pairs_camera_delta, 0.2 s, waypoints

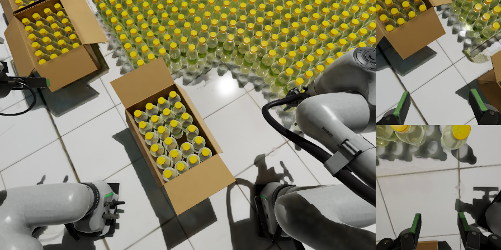R 379 -34 724, 4 29 96, 47 84 -27, 59. L -467 -127 607, 3 -21 98, 100 -1 -4, 91. Camera 929, -4 -28 -96

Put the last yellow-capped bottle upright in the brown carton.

R: position x=+53 y=-12 z=+0 rotation rx=+0.1 ry=-0.1 rz=-1.1 grip=+1
